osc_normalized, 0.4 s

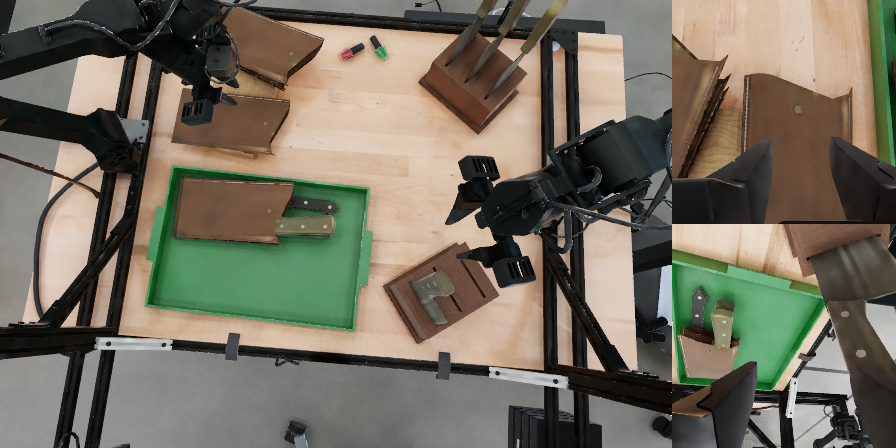R -165 -171 292, -23 45 -86, -95 -30 10, 47. L 96 215 165, -1 -49 -87, -100 2 0, 28. Camera -298 0 967, 20 1 -98, 8 -100 1

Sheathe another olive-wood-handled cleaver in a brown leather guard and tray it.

[-0.112, -0.043, 0.043, 0.046, -0.049, 0.179, -0.20, 0.000, 0.000, 0.000, 0.000, 0.000, 0.000, 0.30]
